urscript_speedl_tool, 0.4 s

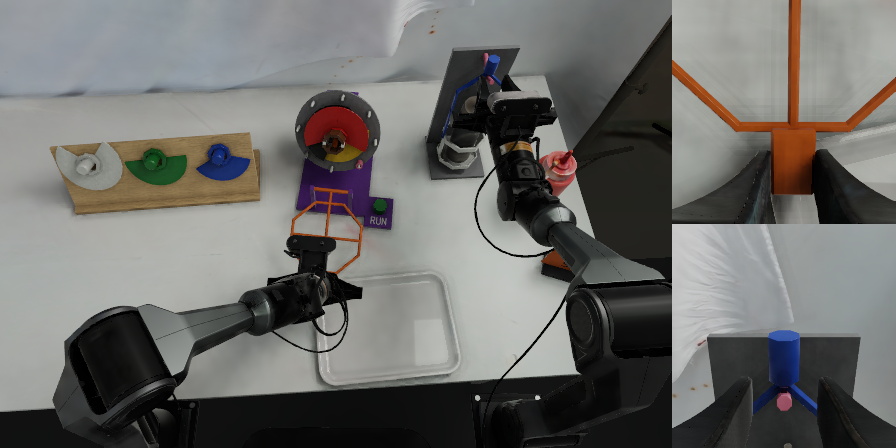R 260 597 528, -4 3 100, 100 0 4, 34. L -36 828 254, 8 92 38, 99 -4 -12, 22. Camera 871, -1 91 42, 100 1 0

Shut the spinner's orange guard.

speedl(in_tool([0.000, 0.000, 0.000, 0.00, 0.00, 0.00]), a=5) # right
rq_move(169) # right
speedl(in_tool([0.002, 0.002, -0.061, 0.00, 0.12, 0.00]), a=5) # left
rq_move(226) # left
